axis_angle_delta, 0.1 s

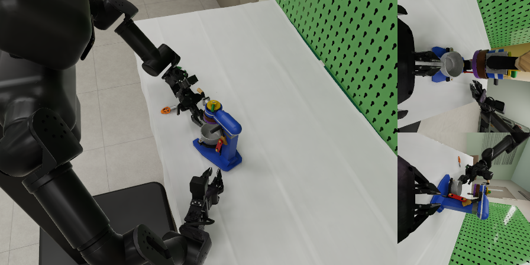R 432 -112 75, 53 83 -17, 85 -51 14, 21. L 446 131 62, 33 -80 -50, -92 -39 1, 10. Camera 242 -662 1050, 14 60 -79, 97 -23 0

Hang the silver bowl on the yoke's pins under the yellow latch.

right gripper: 2.2
left position: 0.0 0.0 0.0; rotation: -0.22 -0.43 0.88 0.1; gripper: 2.8
